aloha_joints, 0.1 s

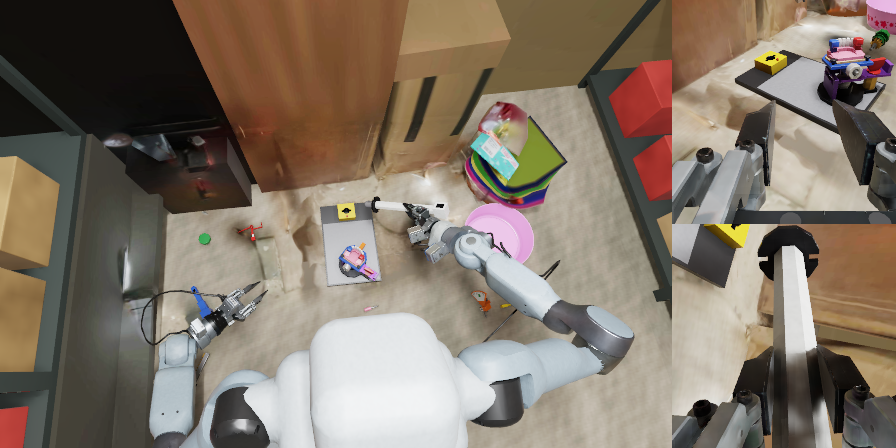R joints -47 29 -21 97 -36 -1 -9, 525 -225 250, 72 41 -56, 48 29 83, 26. L joints 97 -51 -39 -85 -28 -24 55, 316 263 231, 59 -76 -29, -79 -61 0, 36. Camera 51 38 1493, 34 -2 -94, -11 -99 -1
[1.695, -0.898, -0.682, -1.492, -0.485, -0.423, 0.964, 0.35, -0.822, 0.503, -0.360, 1.692, -0.622, -0.020, -0.149, 0.26]

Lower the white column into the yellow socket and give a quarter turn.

[1.695, -0.898, -0.682, -1.492, -0.485, -0.423, 0.964, 0.36, -0.681, 0.552, -0.382, 1.685, -0.725, 0.021, -0.319, 0.12]
